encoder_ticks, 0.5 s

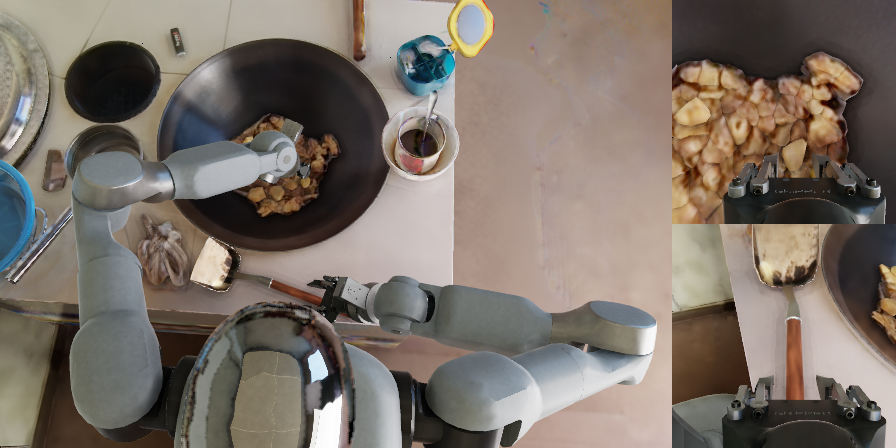R joints -26 35 -62 132 46 -40 9, 223 20 26, 18 62 -77, 96 -28 0, 47. L joints -2 -64 79 -70 -115 32 -30, 581 69 -106, 32 -13 -94, -37 -93 0, 37. Camera 4 -45 1211, 31 1 -95, 6 -100 1
1748,2441,1345,3555,2571,1595,2146,47,2026,1318,2943,1257,738,2407,1704,37

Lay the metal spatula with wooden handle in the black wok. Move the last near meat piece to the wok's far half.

1800,2459,1281,3542,2603,1623,2183,0,1986,1305,3002,1263,699,2390,1720,17
